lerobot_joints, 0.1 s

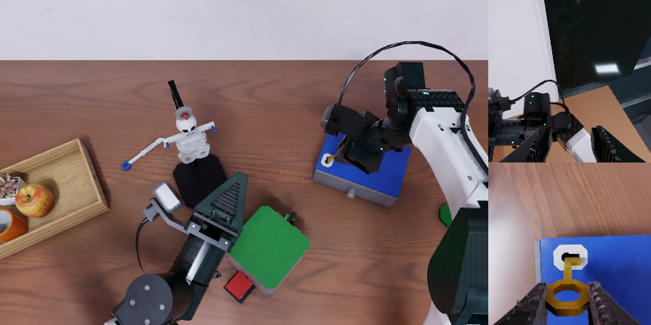R joints -1 118 96 -57 -24 -65, 438 -196 109, 19 40 -89, 91 -41 1, 27. L joints -49 73 24 66 -18 -75, 288 9 315, 84 -46 28, -33 -3 94, 22. Camera 74 -4 803, 44 1 -90, 0 -100 -1
{"right_j1.pos": -0.8, "right_j2.pos": 117.9, "right_j3.pos": 96.3, "right_j4.pos": -57.5, "right_j5.pos": -23.7, "right_j6.pos": -64.8, "right_grip.pos": 28, "left_j1.pos": -48.9, "left_j2.pos": 72.7, "left_j3.pos": 24.1, "left_j4.pos": 66.3, "left_j5.pos": -18.5, "left_j6.pos": -75.1, "left_grip.pos": 23}

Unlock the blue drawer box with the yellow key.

{"right_j1.pos": -0.3, "right_j2.pos": 118.7, "right_j3.pos": 96.4, "right_j4.pos": -57.1, "right_j5.pos": -23.6, "right_j6.pos": -64.9, "right_grip.pos": 0, "left_j1.pos": -48.9, "left_j2.pos": 72.7, "left_j3.pos": 24.1, "left_j4.pos": 66.3, "left_j5.pos": -18.5, "left_j6.pos": -75.1, "left_grip.pos": 22}
